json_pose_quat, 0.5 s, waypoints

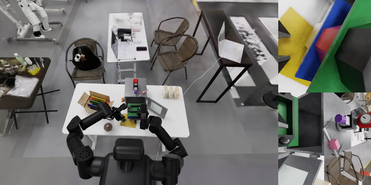R 503 -64 217, 84 7 -55, 8 -100 0, 44. L 474 101 41, 9 -49 -86, -85 -49 19, 33. Camera -106 -48 1380, 56 2 -83, 6 -100 2
{"right": {"position": [0.503, -0.064, 0.217], "rotation": [0.020, -0.878, -0.035, -0.476], "gripper": 0.044}, "left": {"position": [0.474, 0.101, 0.041], "rotation": [0.201, 0.848, -0.463, 0.165], "gripper": 0.033}}

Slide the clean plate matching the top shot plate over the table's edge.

{"right": {"position": [0.503, -0.063, 0.217], "gripper": 0.045}, "left": {"position": [0.467, 0.101, 0.021], "rotation": [0.202, 0.848, -0.462, 0.163], "gripper": 0.032}}
